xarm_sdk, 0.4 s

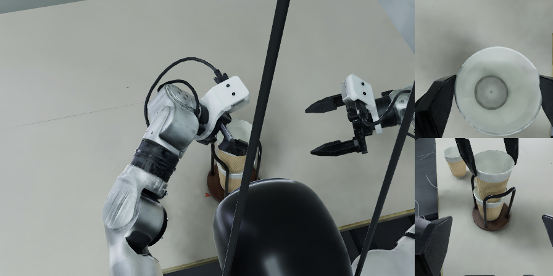R 318 -186 181, 24 88 -42, 96 -27 0, 81. L 357 -64 159, 9 -67 -74, -98 -17 4, 71. Camera -148 120 879, 57 -15 -81, -25 -97 0
right.set_servo_cartesian([317.5, -186.0, 181.2, -179.3, -65.4, 73.9])
right.set_gripper_position(839)
left.set_servo_cartesian([356.9, -63.5, 159.5, 177.1, -42.4, -78.1])
left.set_gripper_position(729)

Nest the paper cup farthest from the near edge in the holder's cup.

right.set_servo_cartesian([317.5, -185.9, 181.2, -179.3, -65.5, 73.9])
right.set_gripper_position(850)
left.set_servo_cartesian([356.4, -65.8, 116.8, 178.2, -43.0, -79.2])
left.set_gripper_position(680)
